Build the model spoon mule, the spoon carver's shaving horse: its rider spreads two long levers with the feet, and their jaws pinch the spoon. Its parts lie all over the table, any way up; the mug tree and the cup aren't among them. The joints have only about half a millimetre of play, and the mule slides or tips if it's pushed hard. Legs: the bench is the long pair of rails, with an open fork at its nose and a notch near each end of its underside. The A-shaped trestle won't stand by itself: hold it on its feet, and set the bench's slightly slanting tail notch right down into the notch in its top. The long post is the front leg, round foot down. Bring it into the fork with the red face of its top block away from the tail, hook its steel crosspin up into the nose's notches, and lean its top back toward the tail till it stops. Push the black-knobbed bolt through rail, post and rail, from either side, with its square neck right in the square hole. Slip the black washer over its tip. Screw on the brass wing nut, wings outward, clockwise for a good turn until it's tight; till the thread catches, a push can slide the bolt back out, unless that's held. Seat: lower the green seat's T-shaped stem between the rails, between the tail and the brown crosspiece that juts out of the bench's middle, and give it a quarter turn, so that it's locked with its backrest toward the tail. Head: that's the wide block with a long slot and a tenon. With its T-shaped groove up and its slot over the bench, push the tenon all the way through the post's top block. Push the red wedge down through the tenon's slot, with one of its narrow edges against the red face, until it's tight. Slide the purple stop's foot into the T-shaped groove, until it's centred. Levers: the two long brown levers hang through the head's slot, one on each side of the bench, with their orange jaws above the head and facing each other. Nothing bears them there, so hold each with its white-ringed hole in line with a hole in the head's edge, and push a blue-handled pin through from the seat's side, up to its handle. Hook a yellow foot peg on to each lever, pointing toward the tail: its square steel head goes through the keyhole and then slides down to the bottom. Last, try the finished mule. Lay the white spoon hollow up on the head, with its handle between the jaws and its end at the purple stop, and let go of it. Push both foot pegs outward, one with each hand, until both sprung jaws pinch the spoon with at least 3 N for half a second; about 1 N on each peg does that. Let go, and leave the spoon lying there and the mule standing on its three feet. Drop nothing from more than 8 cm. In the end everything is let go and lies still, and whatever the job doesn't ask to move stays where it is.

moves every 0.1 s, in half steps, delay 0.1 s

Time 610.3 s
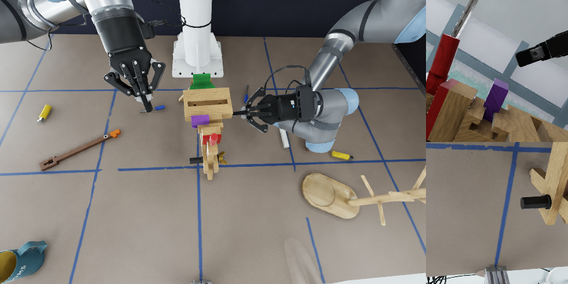C565 R471586308525575438597482516000 L521605320401509489486450586000

R492496500
hold
hold
hold
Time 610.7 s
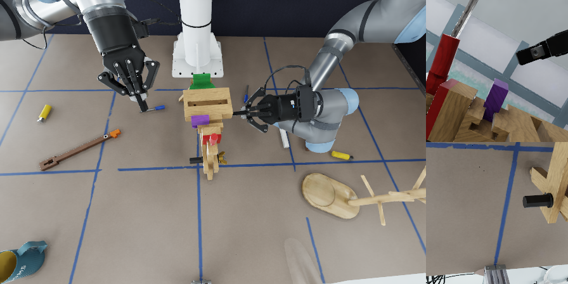C565 R469586308526574439596480517000 L521605320401509489486450586000

hold
R514506498499500498500
R548522492499496490500
R588542486498492480500
R623560486499488469500
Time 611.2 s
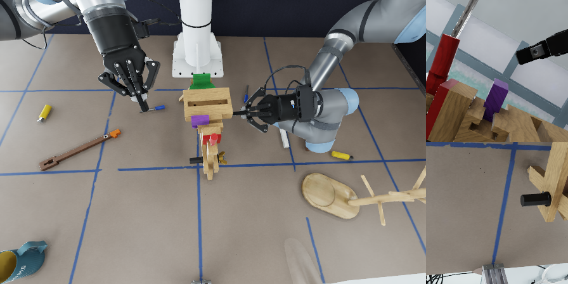C565 R471586308528574438596479518000 L521605320401509489486450586000

R634566487498486465500
R617560492499488469500
R582544496499490477500
R552528499500494487500
